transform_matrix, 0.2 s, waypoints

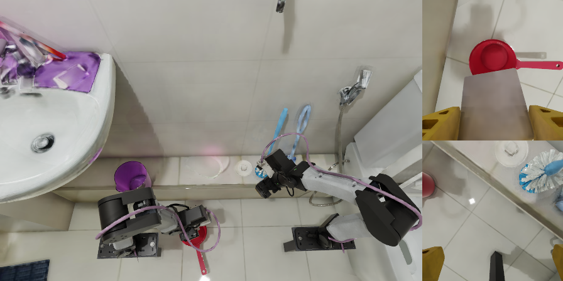R 217 -187 252, 23 17 -96, 60 -80 0, 91. L 76 135 151, 10 -18 -98, -95 -32 -4, 54. Camera -81 46 1185, 47 -1 -88, -3 -100 -1
right matrix: 0.765 0.602 0.231 0.217 0.576 -0.799 0.173 -0.187 0.289 0.000 -0.957 0.252; gripper: 0.091
left matrix: 0.305 -0.947 0.100 0.076 -0.931 -0.318 -0.180 0.135 0.202 -0.038 -0.979 0.151; gripper: 0.054

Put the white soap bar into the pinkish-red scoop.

left matrix: 0.335 -0.940 0.073 0.078 -0.917 -0.342 -0.204 0.129 0.216 0.001 -0.976 0.123; gripper: 0.049
